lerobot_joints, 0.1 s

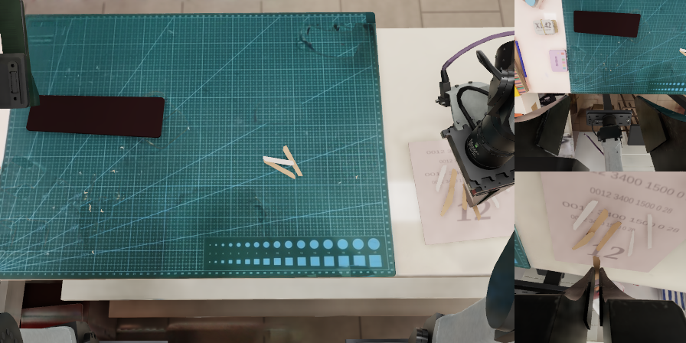R joints -15 96 62 -57 0 -31, 234 -313 51, -2 1 -100, 27 -96 -1, 6. L joints 12 86 111 -88 6 9, 273 275 306, 45 -1 -89, 1 -100 2, 87. Camera -6 -10 850, 33 1 -94, -1 -100 -1
{"right_j1.pos": -15.4, "right_j2.pos": 95.8, "right_j3.pos": 61.6, "right_j4.pos": -56.9, "right_j5.pos": -0.4, "right_j6.pos": -30.8, "right_grip.pos": 7, "left_j1.pos": 11.9, "left_j2.pos": 86.0, "left_j3.pos": 110.7, "left_j4.pos": -88.3, "left_j5.pos": 5.9, "left_j6.pos": 9.4, "left_grip.pos": 100}

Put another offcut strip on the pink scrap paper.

{"right_j1.pos": -18.5, "right_j2.pos": 98.9, "right_j3.pos": 63.1, "right_j4.pos": -54.8, "right_j5.pos": -0.4, "right_j6.pos": -38.8, "right_grip.pos": 0, "left_j1.pos": 11.9, "left_j2.pos": 86.0, "left_j3.pos": 110.7, "left_j4.pos": -88.3, "left_j5.pos": 5.9, "left_j6.pos": 9.4, "left_grip.pos": 100}
